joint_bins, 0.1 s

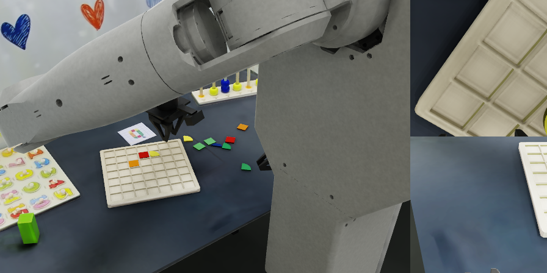R joints 41 -39 26 129 -1 -4 23, 190 -5 118, 38 86 -33, 91 -41 -1, 10. L joints 53 35 -85 -95 -36 -14 76, 492 35 51, -1 -1 -100, -20 98 -1, 34. Camera -370 612 779, 63 -51 -58, -63 -78 0

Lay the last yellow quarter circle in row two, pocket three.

128 128 128 128 128 128 128 30 132 125 124 130 123 109 124 100
